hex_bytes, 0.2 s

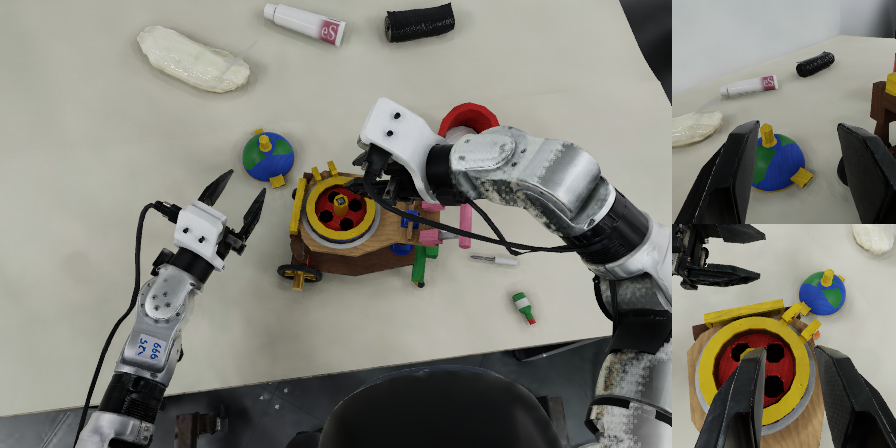R 24 495 259, -73 62 29, 37 0 93, 27. L -115 557 276, 46 -1 89, 88 17 -45, 44. Camera 686, 0 93 37, 100 0 0

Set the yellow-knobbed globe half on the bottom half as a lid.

7EE8737A680A82F7FB9737557C989885974B79B7B6
